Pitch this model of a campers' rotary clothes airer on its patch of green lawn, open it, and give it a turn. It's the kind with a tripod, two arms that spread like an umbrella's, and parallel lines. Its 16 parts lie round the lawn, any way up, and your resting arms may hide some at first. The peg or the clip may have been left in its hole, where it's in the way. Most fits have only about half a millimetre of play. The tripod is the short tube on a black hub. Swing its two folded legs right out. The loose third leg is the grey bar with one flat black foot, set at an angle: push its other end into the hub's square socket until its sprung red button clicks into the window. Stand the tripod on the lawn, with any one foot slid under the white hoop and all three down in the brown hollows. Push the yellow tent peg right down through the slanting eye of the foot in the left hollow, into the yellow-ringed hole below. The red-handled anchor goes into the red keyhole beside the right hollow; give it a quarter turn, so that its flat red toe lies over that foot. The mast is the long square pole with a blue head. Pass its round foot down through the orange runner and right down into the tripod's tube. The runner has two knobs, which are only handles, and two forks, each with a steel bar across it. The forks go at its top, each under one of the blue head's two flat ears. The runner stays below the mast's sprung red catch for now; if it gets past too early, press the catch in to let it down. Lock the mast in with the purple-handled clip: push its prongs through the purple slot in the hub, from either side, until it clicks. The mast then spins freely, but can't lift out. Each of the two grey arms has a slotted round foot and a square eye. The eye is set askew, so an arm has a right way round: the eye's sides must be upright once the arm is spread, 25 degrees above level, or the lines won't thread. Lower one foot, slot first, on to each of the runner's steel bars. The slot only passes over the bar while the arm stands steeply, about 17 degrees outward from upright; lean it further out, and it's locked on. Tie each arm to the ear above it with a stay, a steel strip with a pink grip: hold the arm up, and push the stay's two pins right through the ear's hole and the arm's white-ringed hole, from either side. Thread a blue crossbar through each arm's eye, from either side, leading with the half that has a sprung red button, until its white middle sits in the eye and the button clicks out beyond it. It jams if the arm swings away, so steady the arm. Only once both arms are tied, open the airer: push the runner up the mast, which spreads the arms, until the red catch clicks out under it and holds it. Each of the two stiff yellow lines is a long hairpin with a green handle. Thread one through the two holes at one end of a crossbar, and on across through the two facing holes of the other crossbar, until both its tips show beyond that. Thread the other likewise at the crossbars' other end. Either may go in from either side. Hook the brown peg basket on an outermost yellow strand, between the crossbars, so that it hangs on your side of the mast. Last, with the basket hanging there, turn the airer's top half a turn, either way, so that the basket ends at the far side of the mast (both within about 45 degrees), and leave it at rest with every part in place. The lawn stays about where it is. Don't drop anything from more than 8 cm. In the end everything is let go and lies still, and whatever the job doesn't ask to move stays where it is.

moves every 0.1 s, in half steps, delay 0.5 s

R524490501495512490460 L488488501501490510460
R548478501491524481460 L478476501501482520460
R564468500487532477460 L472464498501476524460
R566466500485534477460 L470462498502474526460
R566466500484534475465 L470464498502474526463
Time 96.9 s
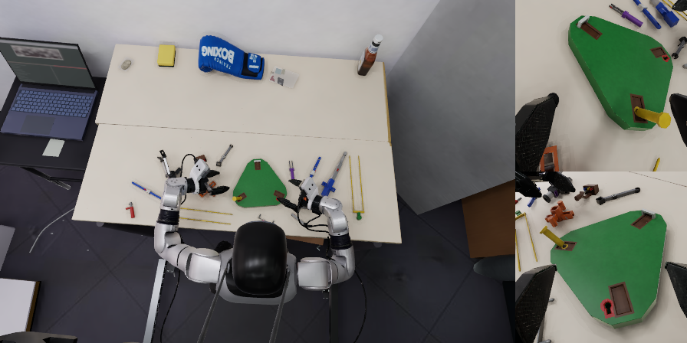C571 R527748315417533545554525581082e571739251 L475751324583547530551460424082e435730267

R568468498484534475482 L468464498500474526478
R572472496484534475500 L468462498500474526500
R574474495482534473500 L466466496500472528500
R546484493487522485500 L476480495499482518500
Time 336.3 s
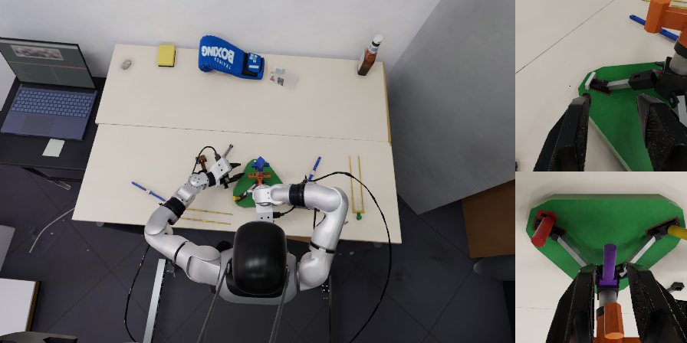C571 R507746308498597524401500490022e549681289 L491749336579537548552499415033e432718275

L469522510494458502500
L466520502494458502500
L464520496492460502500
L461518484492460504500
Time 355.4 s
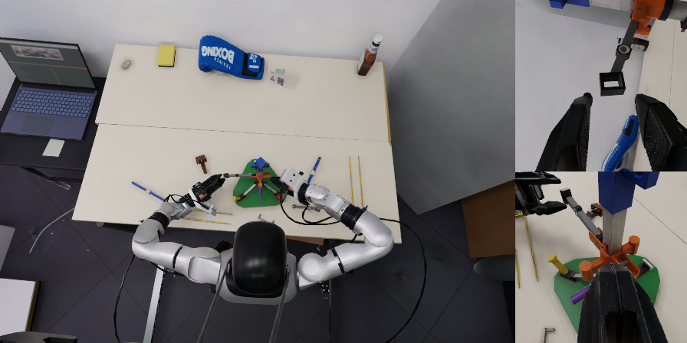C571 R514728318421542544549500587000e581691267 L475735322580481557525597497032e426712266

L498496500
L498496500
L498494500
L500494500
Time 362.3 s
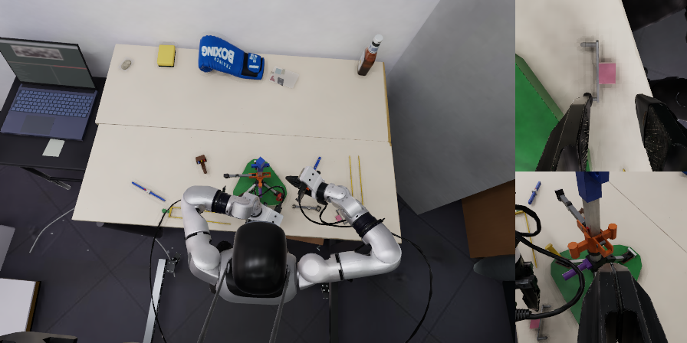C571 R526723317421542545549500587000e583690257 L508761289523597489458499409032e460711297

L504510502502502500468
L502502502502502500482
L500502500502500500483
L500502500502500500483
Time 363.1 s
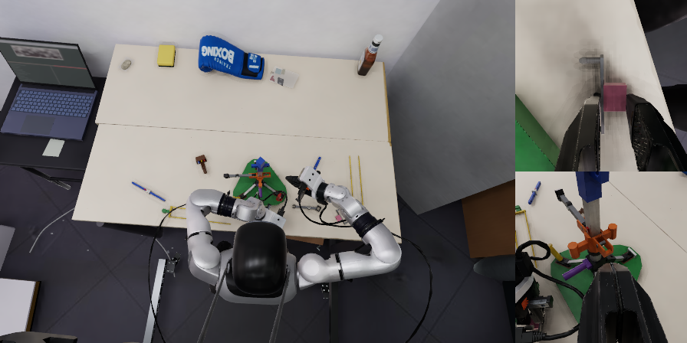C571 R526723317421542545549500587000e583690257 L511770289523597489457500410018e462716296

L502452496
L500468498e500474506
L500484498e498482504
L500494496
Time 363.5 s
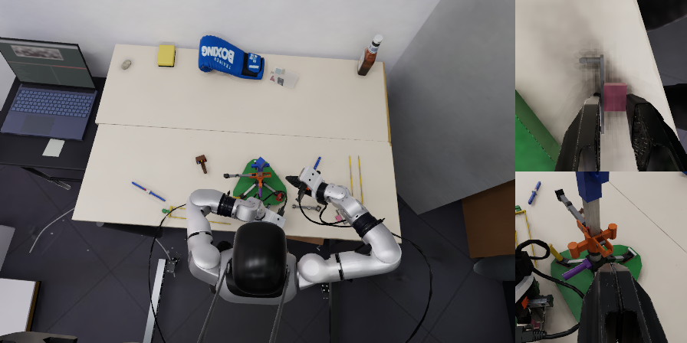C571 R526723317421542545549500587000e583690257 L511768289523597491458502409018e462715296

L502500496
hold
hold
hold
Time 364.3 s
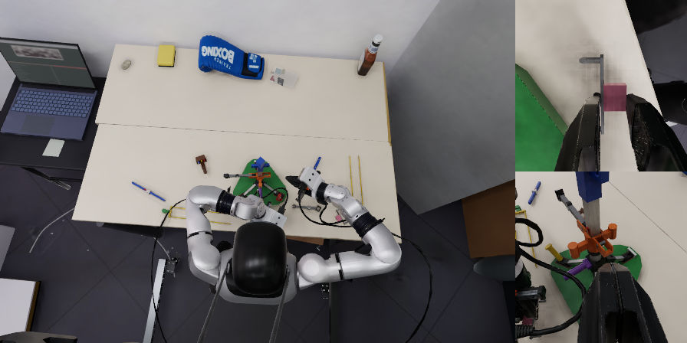C571 R526723317421542545549500587000e584690257 L511762289523597490457501410018e461711297

R484516471532490494500 L496474496494482460490
R486516471532490494500 L496478496494482460490
R486516469532490496500 L496480498496482460490
R486516469530490496500 L496480498495482458490
R486516467530488496500 L496478500495482458490e440496434
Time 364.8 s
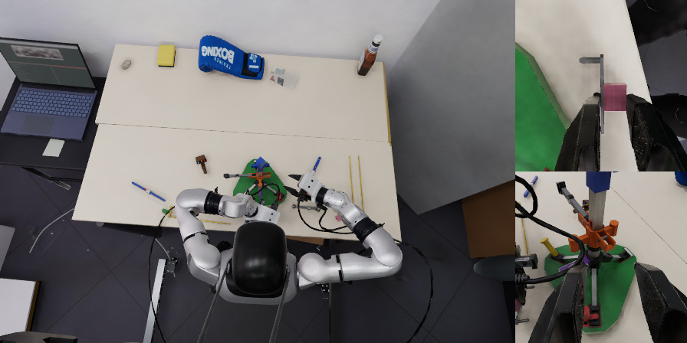C571 R526726314421538549547487587035e584691254 L508758289539591489469502405018e451713292

R486516469530488494500 L496476504498482460490e446490433
R484518467530490496500 L498476500497482458490
R486518469530490496500 L496478498495482458490
R486518469528490496500 L492476502498480460490
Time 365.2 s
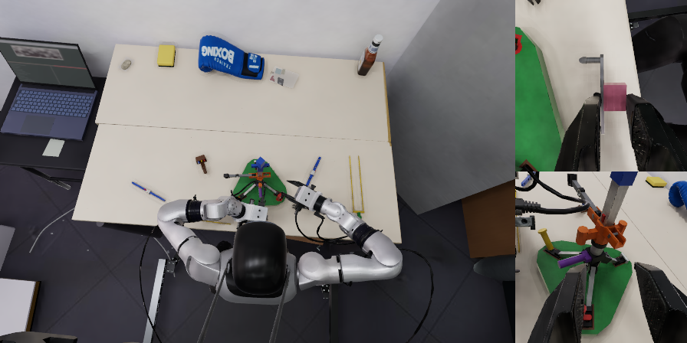C571 R525729310421532552543468584035e585692253 L505756288559580490484500401018e438716282

R488518469528490494500 L492472506498480460490
R488518469528490494500 L490474507498480460490
R488520469528490494500 L488474507496480460490
R488520469528490496500 L486474505496480462490
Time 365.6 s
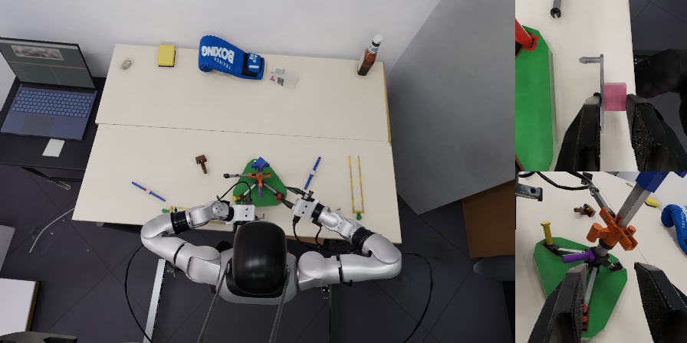C571 R524732306419525554537451579035e585694254 L503755288577564497498497400018e429716270

R488520469528492496500 L486472503496478462490
R488520469528492494500 L486472503496478460490
R488520469528492494500 L486472503494478460490
R486520469528492494500 L486472505494478462490
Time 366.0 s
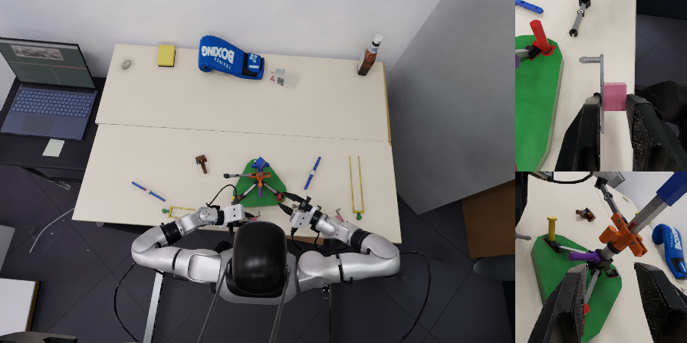C571 R522735302417518554531435570035e585696255 L501752289589545507511493401018e425715260

R486520469528492494500 L488474503494478462490
R488520469528492494500 L500476506494480462490
R486520469528492494500 L513478509492482464490
R486516475522494497500 L529486508493488478490
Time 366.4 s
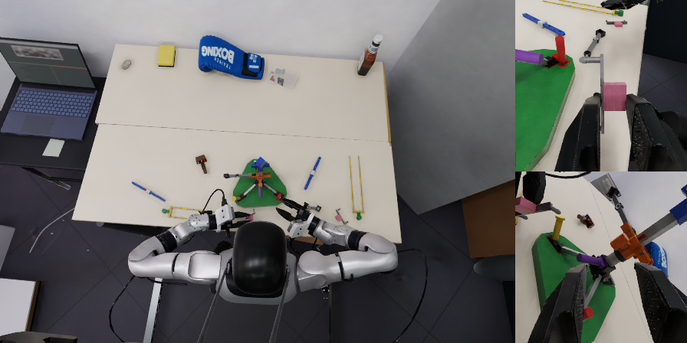C571 R520738298416511552526422558035e585699257 L498748290595525519523486404018e424716253

R489512481514496497500 L534496506493494490490
R491508485508496500500 L536502502
R491508487 L534504496
R491506487502498500500 L528504494
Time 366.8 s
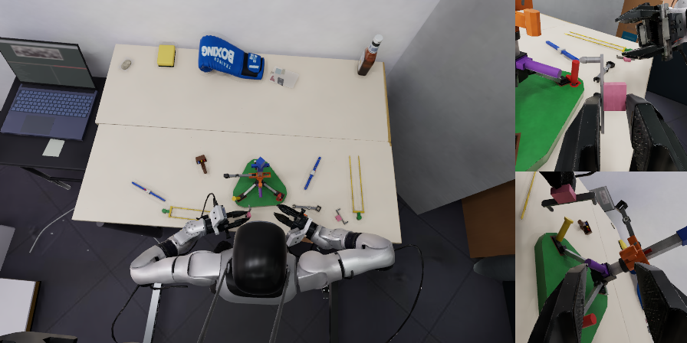C571 R518741294414505550520412543035e585703259 L498744292595504531531477408018e426721249

R493506486 L524502493
R493504486500498502500 L522502493
R491502485500496504500 L520502493
R493504484 L520500493
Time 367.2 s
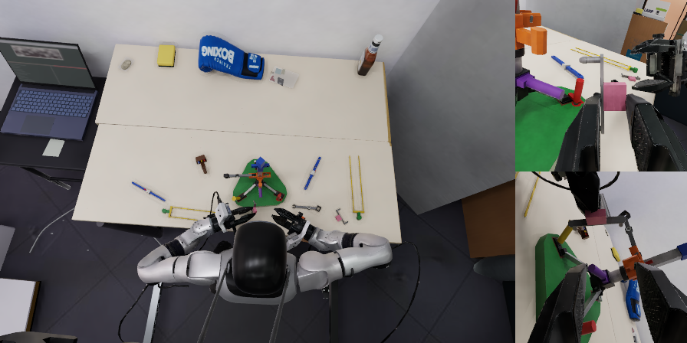C571 R517742293412502548518408535035e584705261 L503743295594500535534475409018e428726250

R495506486500498500500 L518500493
R495504488 L513500489
R495504488 L507500488
R495502488494498502500 L505500488
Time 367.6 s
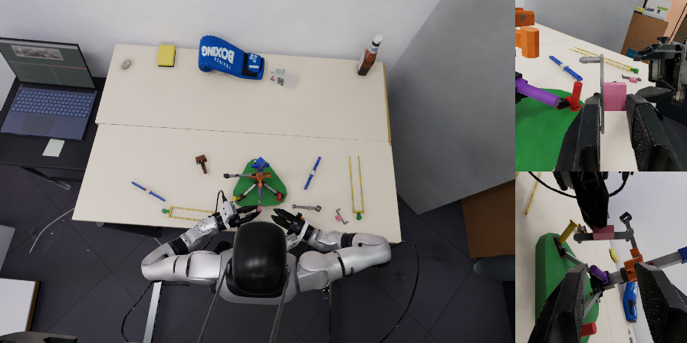C571 R516743292412501548517407533035e584706261 L507743296594501535534474409018e429729252

R495502488494498502500 L505498488
R495502488494500502500 L505498488
R495502488494500502500 L505498488
R495502488494498502500 L505498488
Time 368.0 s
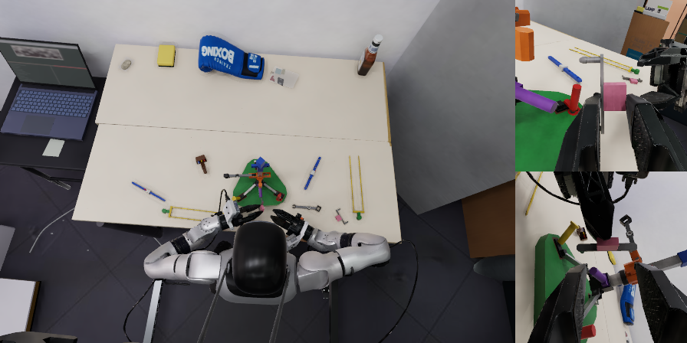C571 R516743292412500548516406531035e584707261 L508744297594501535534474410018e430730253

R495502486494498502500 L505498488
R495502486494498502500 L505498488
R495502488494498502500 L505498488
R495502488494498502500 L505498488
R497502488494498502500 L503500490
R497502488494498502500 L502500494
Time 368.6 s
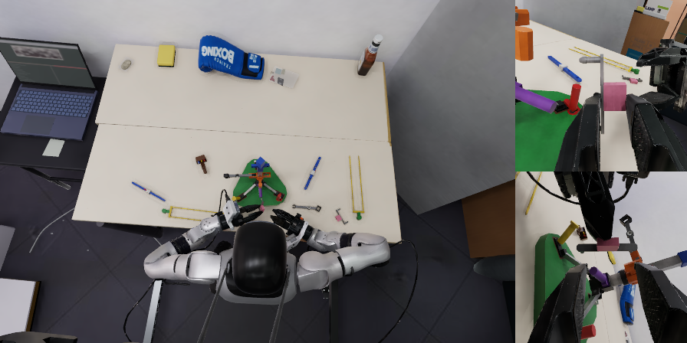C571 R516743292412501548516406531035e584707261 L508743297594501535534474410018e430730253

R497502488494498502500
R497502488
R497502490
R497502490
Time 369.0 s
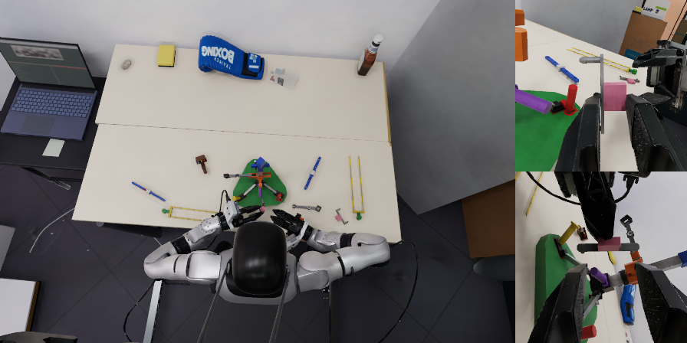C571 R516743292412501548516406531035e584707261 L509743295594501534533473409018e430730253

R497502490
R497500490
R497502490
R497502490
R497502490
R484500493
R472500498
R468498502498500500500
R474496506
R478496503
R484496501
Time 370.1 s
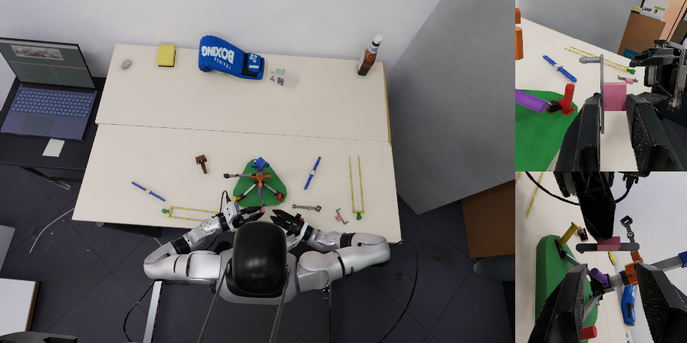C571 R515743292412501547516406531035e584708262 L509743295594501534533473409018e430730252

R486496501
R486496503
R482496503
R482496503
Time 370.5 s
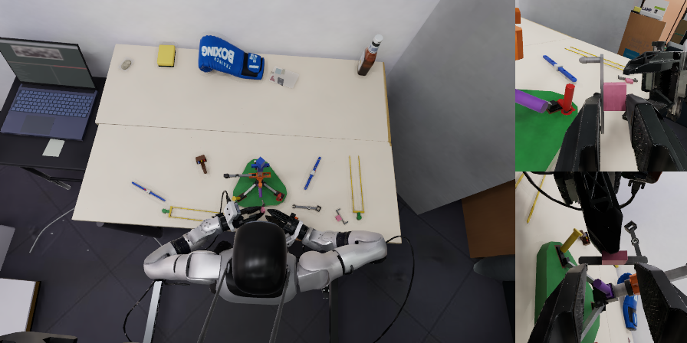C571 R511743293412502547515406531035e583709264 L509743295594501534533473409018e430730252

R488496501498498502464
R494496498498498502464
R496498494496498500479
R496500494496498500481
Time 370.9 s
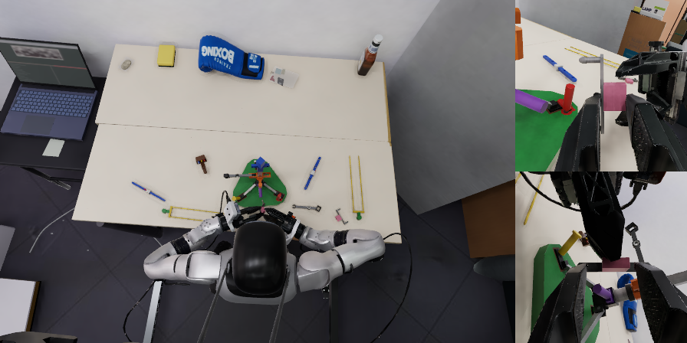C571 R509744294412502547515406531035e582711265 L509743295594501534533473409018e430730252

R496500494496498500481
R496500494496500500481
R496500494
R498500494
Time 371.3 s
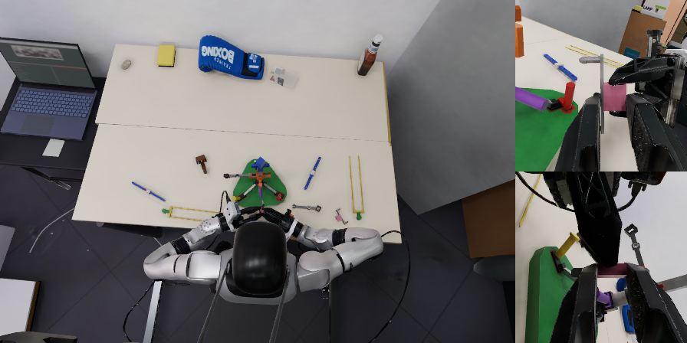C571 R508743295412501547515406531019e582711266 L509744295594501534533473410018e430730252

R496500494
R496500494
R498500494
R498500494
R496500494
R496500494
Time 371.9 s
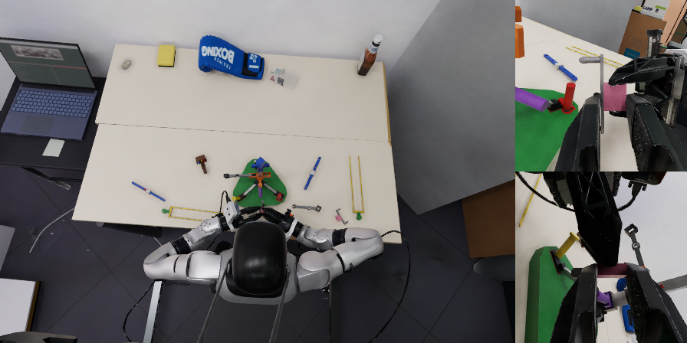C571 R508743295412502547515406531019e582711266 L509743295594501534533473410018e430730252

R498500494
R498500494
R496500494
R496500494
R498500494
R496500494 L500500500500500498514
R496500494 L500500500500500498514
R498500494 L500500500500500500511
R496498494 L496508504
R496498494 L496508504
R496498494 L496510504
R498498494 L496510504
R498498494 L484510499
R498498494 L474510496
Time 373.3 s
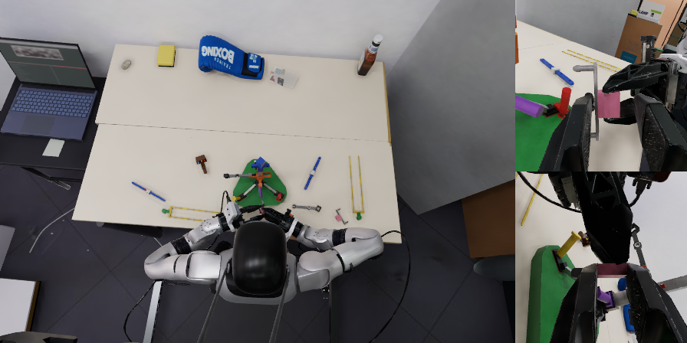C571 R508743295412503547514406531019e582711266 L509742295595499533531473409030e430730252

R498498494 L470506496
R498498494 L478502501
R498498496 L482504503
L482506501
L478508501
L476508501
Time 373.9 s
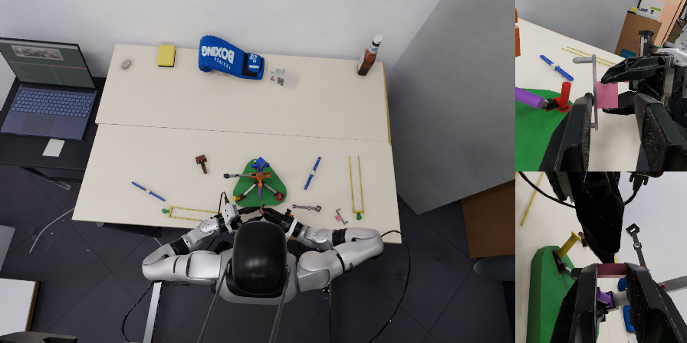C571 R507743295412502547514406532019e582711266 L507743293595500532531473409030e429728251

L476508501
L482508503
L488508505
L492508504
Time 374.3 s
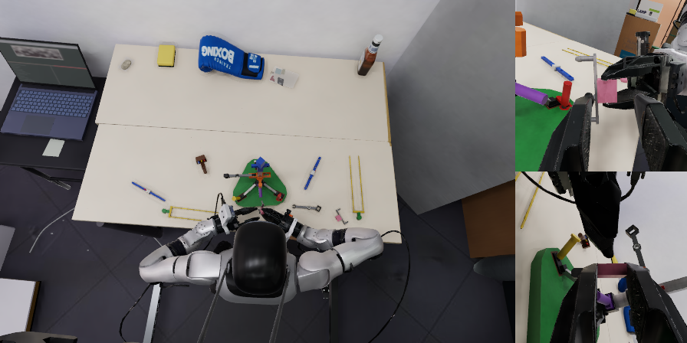C571 R507743294412502547515406532019e582711266 L504742292595499532531473409030e428726250

L492510504
L492510504
L492510506
L492510506
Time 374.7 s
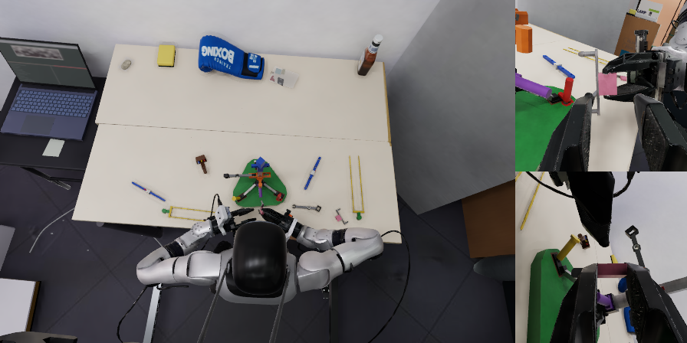C571 R507743294412502547515407532019e582711266 L502742292595499532531473409030e427725249

L492510506
L492510506
L492510504
L492510504
L494508504
L494510506
L494510506
R493484510504506508490 L473508510511492509505
R485466519509512515490 L451506513523486517505
R480452527513518521490 L447504517533482520500
R482448531515520521490 L455498523537480522500
R482446533515520521490 L462498526537480522500
R482446533515520521490 L463500524537480522500
R482446533515520521490 L465502524537480522500
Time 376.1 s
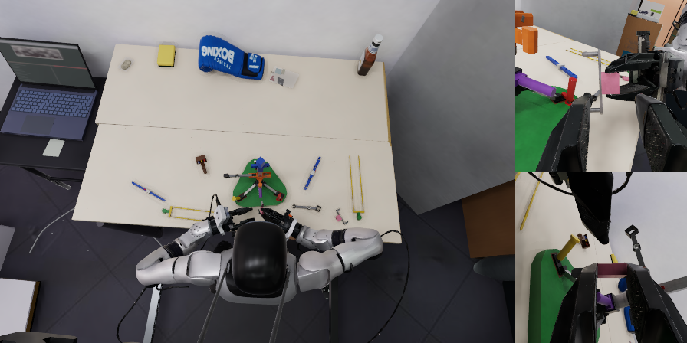C571 R506741295413499549519407531019e581713267 L499743292594500535534479409034e427723247

R482446535515520521490 L467502524537480522500
R484444539515520521490 L468500526538480524500
R484444539515520521490 L468502526536480524500
R487446545515520519490 L469502524535480522500
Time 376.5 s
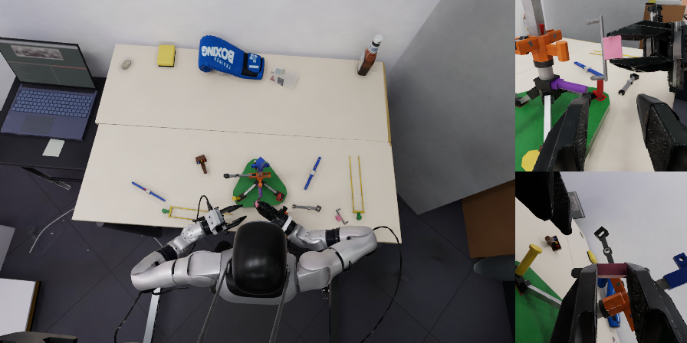C571 R502733300420484558534408521019e578717270 L493741295590501544544503410034e426720244

R487450549515520519490 L469502524537480522500
R494468538511514511490 L469502524537480522500
R501478522508508505490 L469502524535480522500
R503486510508504502490 L469502524535480522500
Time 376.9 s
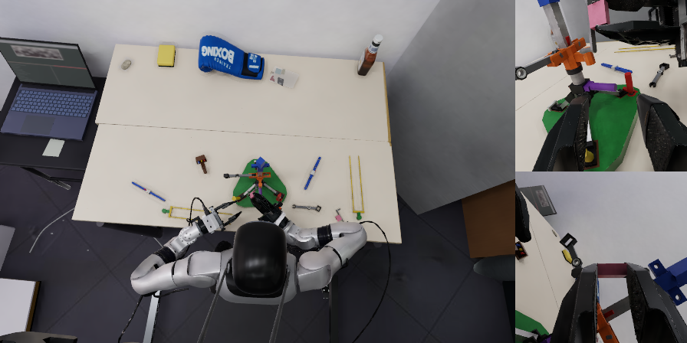C571 R498725306430471565547412511019e573723274 L488741299585500553551529419034e426721242

R502486506506502502490 L467500524535480522500
R500486504506502502490 L467500524535480522500
R500486502506500502490 L469500524535480522500
R500486502506500502490 L470502526535480522500
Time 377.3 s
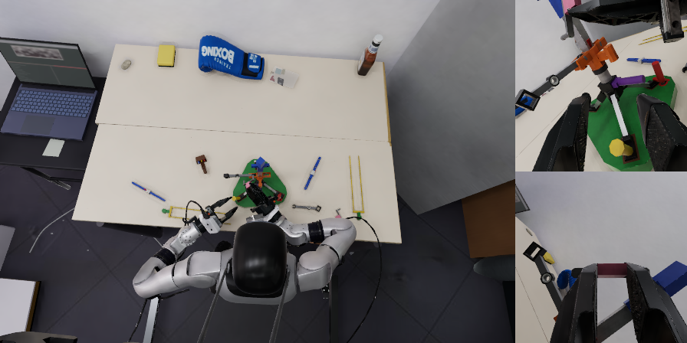C571 R496721311437464569554416505019e568726276 L485740302579496561554551434034e427723240

R498486502506500504490 L470500526535480522500
R498486502506500504490 L470500528535480522500
R498486502506500504490 L472498528535480522500e520528499
R500486502506500502490 L472498530535480522500e520528505
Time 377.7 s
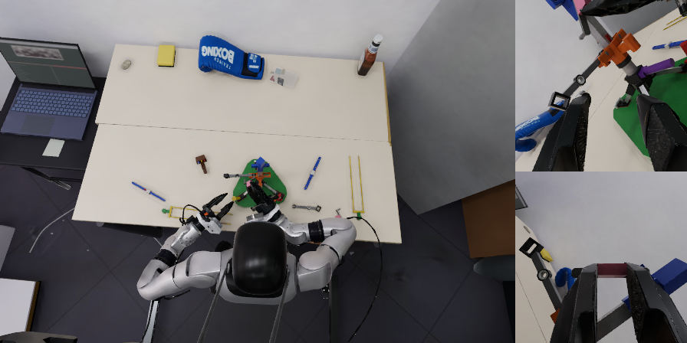C571 R497721312438464570553415504019e568726276 L481739306573490567553570453034e429727238

R500486502506500502490 L474496530531482520500
R498486502506500502490 L479500523523486515500
R498486500506500502490 L485500519515488509500
R498486500506500502490 L487500519510490507500
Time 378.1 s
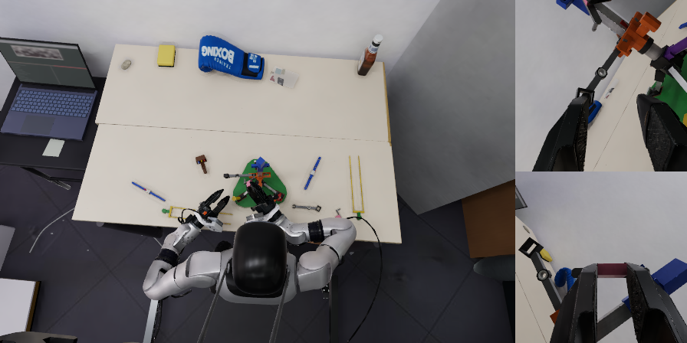C571 R497721312438464569553415504019e568726276 L478738310568483571547584475034e432731239

R498486500506500504490 L489498521508490505500
R498486500506498504490 L489498521508490505500
R498486500506498504490 L489498521508490503500
R498486502506500502490 L489498519506492504500
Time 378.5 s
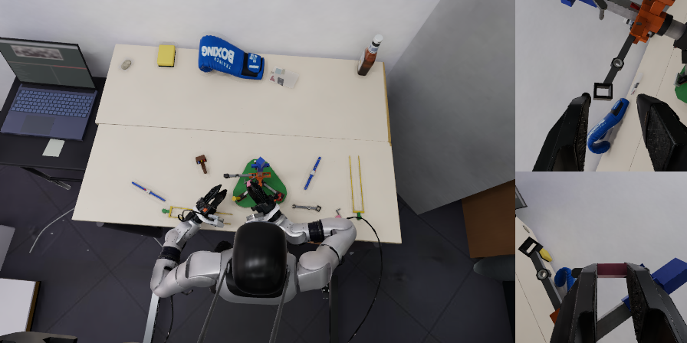C571 R497721312438464570553415503019e568726276 L476737314566477572541591492034e435735240

R500486502506500502490 L489500513504494502500
R500486502506500502490 L488502507
R498486500506500502490 L488504505
R498486500506500502490 L490502503
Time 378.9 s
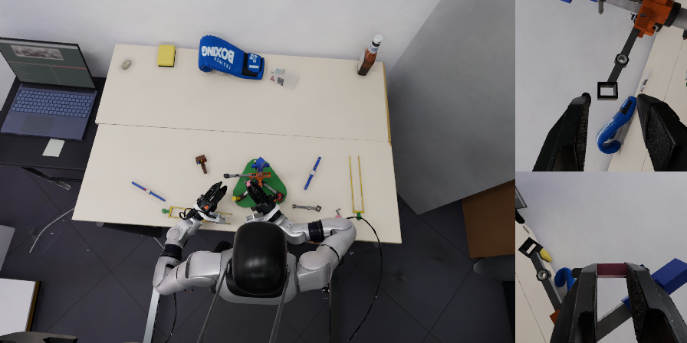C571 R497721312438464569554416504019e568726276 L477736317564475572538593498034e436736242

R498486500506500502490 L490502503
R498486500506500504490 L492500502
R498486500506500504490 L492500502
R498484500506500504490 L492500502
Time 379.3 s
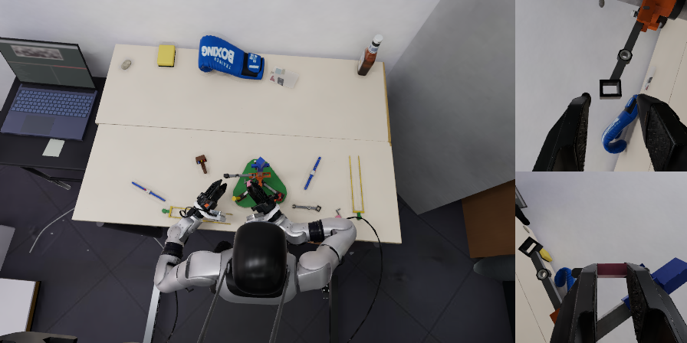C571 R497721312438464569553415504019e568726276 L476736318564475573536593501034e436737243

R498486500 L492500502
R498486500 L492500502
R498486500 L492500502
R500486500 L492500502
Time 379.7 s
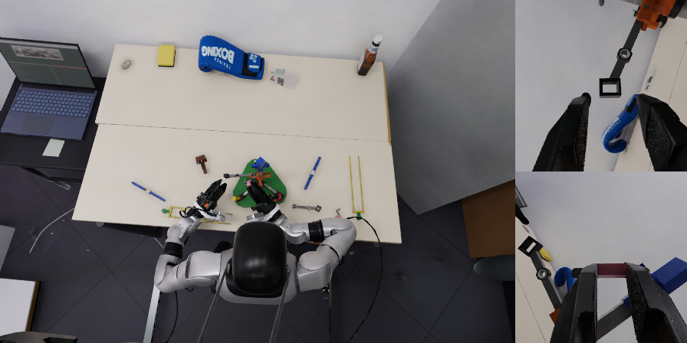C571 R497721312438464570553415503019e568726276 L476736318564474573536593501034e436737243

R500486500 L492500502
R500486500 L494500502
R500488500 L494502500
R500488500 L496502500
R500488500 L496502500
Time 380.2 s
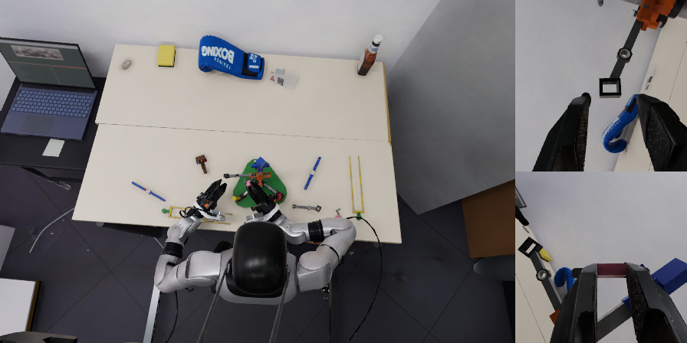C571 R497721312438463570553416503019e568726276 L476736318564474573537593501034e436737243

R500488500
R500488500
R500490500
R498492500
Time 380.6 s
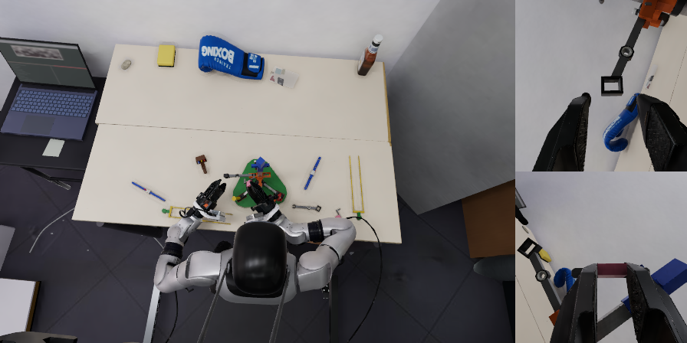C571 R497721312438463570554416503019e568726276 L476736318563474573537593501034e436737243

R498492500
R500494502
R500494502
R500494502
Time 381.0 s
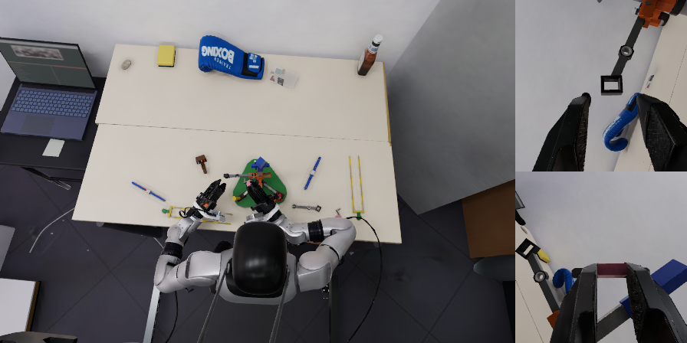C571 R497720312438462569554416502019e568726276 L476736318563474573537593501034e436736243

R500496502
R500496502
hold
R500496502
hold
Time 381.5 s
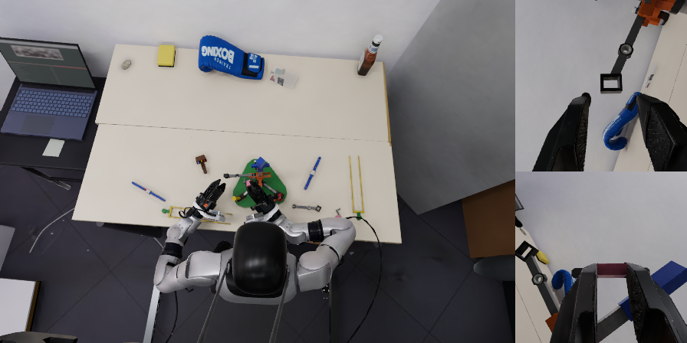C571 R496719312438462569554416502019e568726277 L475737318563474574537593501034e436736243

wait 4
L507496512
L513494519
L517494521
L515498517
L513498513
L515494513
L513496513
